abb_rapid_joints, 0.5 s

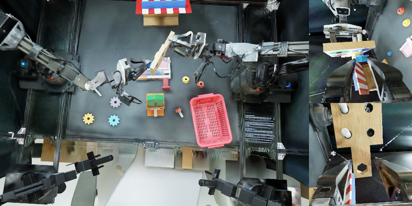R joints -10 -23 53 -12 -35 -81, 44 -58 317, 4 100 7, -3 -7 100, 47. L joints -28 -7 31 -90 -54 158, -32 23 288, 44 -87 -23, -16 18 -97, 24. Camera -311 -21 1048, 18 1 -98, 6 -100 0
T_ROB_R: MoveAbsJ [-9.9,-23.2,53.3,-11.8,-35.4,-80.6], vmax, fine, tool0;
T_ROB_R: g_MoveTo 47.1;
T_ROB_L: MoveAbsJ [-28.2,-7.5,31.1,-89.8,-54.1,157.7], vmax, fine, tool0;
T_ROB_L: g_MoveTo 24.1;

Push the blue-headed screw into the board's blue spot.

T_ROB_R: MoveAbsJ [-11.9,-23.1,51.3,-22.5,-34.5,-72.6], vmax, fine, tool0;
T_ROB_R: g_MoveTo 45.5;
T_ROB_L: MoveAbsJ [-27.5,-8.2,31.2,-88.1,-52.5,157.8], vmax, fine, tool0;
T_ROB_L: g_MoveTo 11.6;
